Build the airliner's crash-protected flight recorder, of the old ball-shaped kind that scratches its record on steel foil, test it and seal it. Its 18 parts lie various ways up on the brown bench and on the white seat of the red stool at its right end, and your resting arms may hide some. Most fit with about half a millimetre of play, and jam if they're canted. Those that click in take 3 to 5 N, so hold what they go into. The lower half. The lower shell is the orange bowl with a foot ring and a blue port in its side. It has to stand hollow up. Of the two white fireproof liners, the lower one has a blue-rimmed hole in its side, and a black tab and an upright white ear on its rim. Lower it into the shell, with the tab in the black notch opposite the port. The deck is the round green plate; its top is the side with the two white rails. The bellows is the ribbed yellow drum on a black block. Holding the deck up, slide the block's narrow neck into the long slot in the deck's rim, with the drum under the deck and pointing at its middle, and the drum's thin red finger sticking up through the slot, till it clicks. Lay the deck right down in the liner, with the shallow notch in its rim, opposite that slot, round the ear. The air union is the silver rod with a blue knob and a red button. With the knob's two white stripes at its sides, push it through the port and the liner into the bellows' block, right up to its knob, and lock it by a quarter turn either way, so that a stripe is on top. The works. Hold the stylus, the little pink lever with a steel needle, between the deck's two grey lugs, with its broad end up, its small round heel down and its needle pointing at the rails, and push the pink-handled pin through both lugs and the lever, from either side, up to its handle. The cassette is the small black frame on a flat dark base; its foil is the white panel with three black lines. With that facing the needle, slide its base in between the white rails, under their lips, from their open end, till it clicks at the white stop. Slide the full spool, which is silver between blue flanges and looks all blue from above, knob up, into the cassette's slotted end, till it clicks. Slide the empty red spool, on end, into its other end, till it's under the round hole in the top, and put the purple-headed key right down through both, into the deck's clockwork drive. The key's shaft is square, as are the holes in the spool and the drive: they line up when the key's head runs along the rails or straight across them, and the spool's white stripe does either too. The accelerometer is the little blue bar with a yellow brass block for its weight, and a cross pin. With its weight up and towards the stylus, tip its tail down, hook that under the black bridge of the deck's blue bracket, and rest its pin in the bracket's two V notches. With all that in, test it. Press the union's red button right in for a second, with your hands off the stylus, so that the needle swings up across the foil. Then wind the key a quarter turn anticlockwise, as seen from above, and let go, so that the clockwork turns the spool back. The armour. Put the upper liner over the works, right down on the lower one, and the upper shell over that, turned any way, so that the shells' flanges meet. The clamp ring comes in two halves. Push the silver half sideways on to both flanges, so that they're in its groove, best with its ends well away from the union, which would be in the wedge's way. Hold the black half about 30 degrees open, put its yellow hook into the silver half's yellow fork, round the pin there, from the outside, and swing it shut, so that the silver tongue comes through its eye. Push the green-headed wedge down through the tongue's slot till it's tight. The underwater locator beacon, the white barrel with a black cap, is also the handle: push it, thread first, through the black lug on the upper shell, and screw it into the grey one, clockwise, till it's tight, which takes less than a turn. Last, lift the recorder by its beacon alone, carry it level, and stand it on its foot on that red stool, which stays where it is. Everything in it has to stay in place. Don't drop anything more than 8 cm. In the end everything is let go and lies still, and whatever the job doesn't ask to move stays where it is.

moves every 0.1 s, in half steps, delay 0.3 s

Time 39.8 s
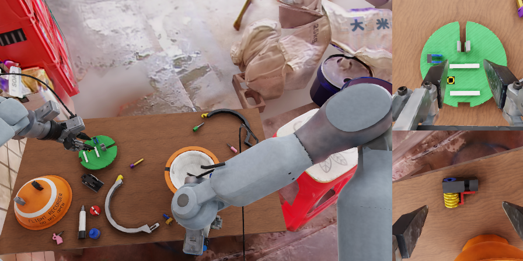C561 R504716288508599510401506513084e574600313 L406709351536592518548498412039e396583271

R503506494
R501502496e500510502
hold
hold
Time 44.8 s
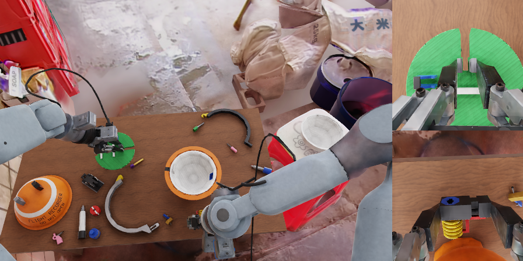C561 R502721290475595517404478483053e598610308 L435710348540591515511512401019e403577276

R509492495500484514490 L553478481508522501490
R513490494496484514490 L555476481508522499490
R509484493497478520490 L557474479510526501490
R514486500498486514490 L555474483508524501490
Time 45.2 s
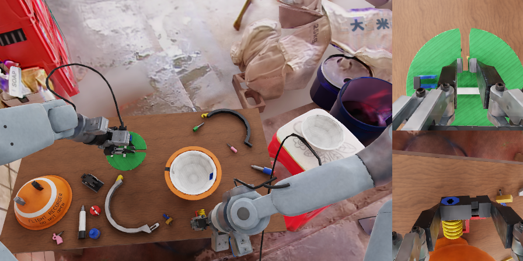C561 R503720290463592514410467471053e610608301 L446706345542590514495518402019e407571275

R516480500496486514490 L557474483508522499490
R513468506495480520490 L561474480512526500490
R517474510496486516490 L555476481510524499490
R520468515494488515490 L555476481508522499490
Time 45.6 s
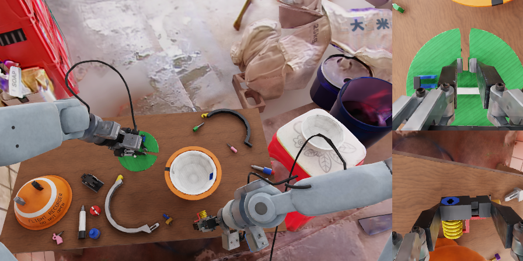C561 R504716288449586504420455459053e621607293 L456702342544589512478524405019e411567275

R523456513491482519490 L559474481510526499490
R522462521494488513490 L555476481510522499490
R520464529492490513490 L553476483510522499490
R522458531490484519490 L559474479512526500490
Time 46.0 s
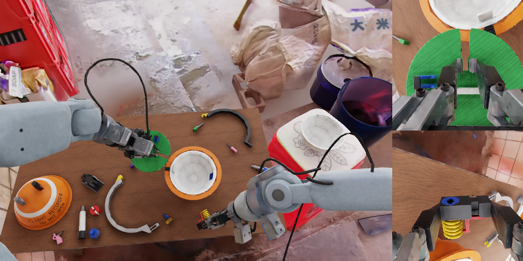C561 R508708288438578492434442453053e630605283 L468697338546588510461531413019e413564274

R523466539494488515490 L555474483510522499490
R526470550492490515490e491476507 L555476481510522499490
R527466556486488518490e477470523 L561474480512526500490
R531480558491490511490 L555476481510522499490
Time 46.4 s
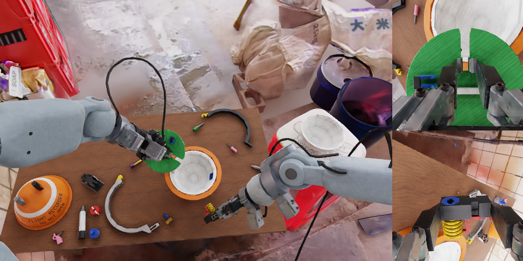C561 R512701292431570480446432451053e633604279 L478693335548587509448537423019e417561274

R525486558491492509490 L546478486510520499490
R518488551489492511490e458480543 L540480487508518499490
R513492552493494509490e452472546 L538482487508516497490e496500498
R515496542496496503490 L530486490508512499490e492502497
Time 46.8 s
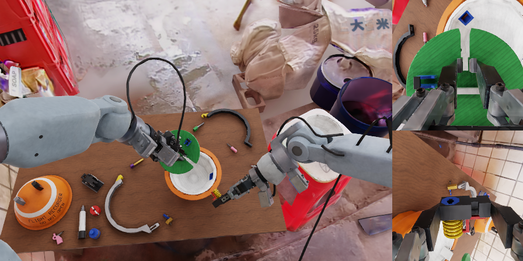C561 R517694301426558467459421454053e630601282 L489689333549586508437542435019e419559273

R510498530496498501490 L521490493504506499490
R499498520e464476528 L517492494502506500490
R492500517498498502490e455468533 L515492496504506501490
R492498515 L515492496504508501490
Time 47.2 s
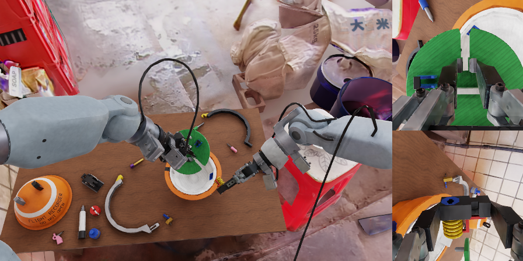C561 R519692310423552462465417457053e623598289 L495686331551586508432546443019e420558273

R496500516 L510494497502506500490
R493496511e463474521 L508494497502504500490e490506499
R493498511500498500490e455468524 L508494499502504500490e488508498
R497500510 L510496497502504498490
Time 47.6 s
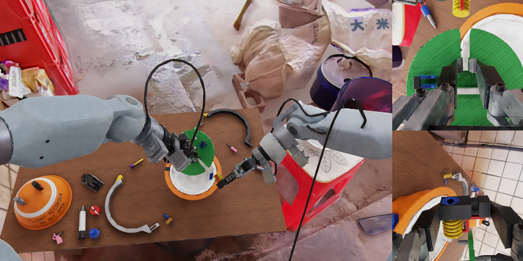C561 R518692313423551461466416458053e617594293 L498685330552585507430547446019e420558273

R496500512 L508498497
R493498505e476488513 L504498499
R496498501e478488511
hold
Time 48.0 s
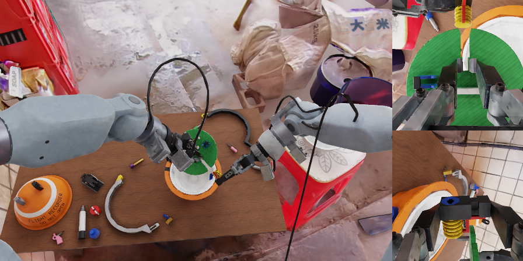C561 R517692315423551461466416458053e612590296 L499685330552585507429548449019e420559273

hold
R496500499
R496500499
hold
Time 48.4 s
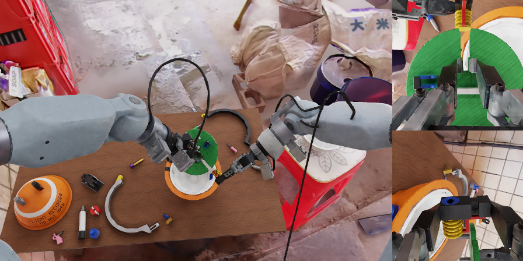C561 R517691315423551461466416458053e610589297 L500685330552585507429548449019e419559273

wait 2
R491498511498500502490
R486496518
R490498513e466488516
R493498511e462482515
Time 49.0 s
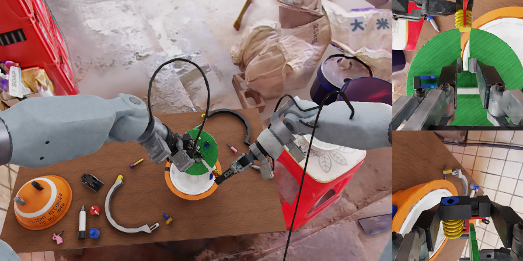C561 R516691316423550460467416458053e608589298 L500685330552585507429548449019e419559273

R497502510
R494502511
R495500507
R495500505e470486510
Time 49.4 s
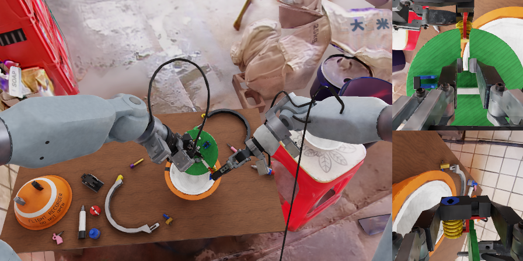C561 R514691318423550460467415458053e603587300 L500685330552585507429548449019e419559273

R493498505e464484512
R497502508
R499502508
hold
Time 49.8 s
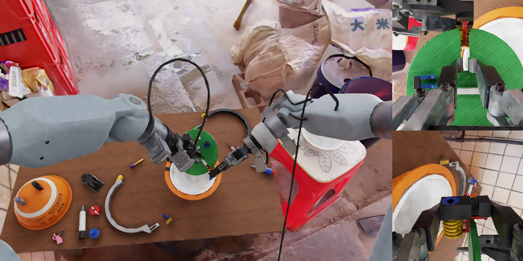C561 R512690320423550460467415458053e600586302 L500685330552585507429548449019e419559273

Re490496503
Re490496503
hold
hold
